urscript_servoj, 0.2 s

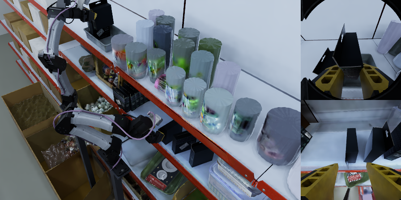R joints -42 38 23 -25 -34 -26, 228 -311 136, 85 0 -53, 0 -100 0, 61. L joints 37 80 126 -67 35 12, 295 334 517, 95 0 -30, 0 -100 0, 31. Camera -344 -961 1118, 47 58 -67, 77 -63 0
servoj([-0.7268, 0.6597, 0.4002, -0.4448, -0.5990, -0.4458]) # right
rq_move(90) # right
servoj([0.6525, 1.3997, 2.1996, -1.1714, 0.6146, 0.2146]) # left
rq_move(171) # left

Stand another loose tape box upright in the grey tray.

servoj([-0.6054, 0.7614, 0.3101, -0.2245, -0.4814, -0.3587]) # right
rq_move(92) # right
servoj([0.6795, 1.2874, 1.9495, -0.9531, 0.6503, 0.1912]) # left
rq_move(255) # left
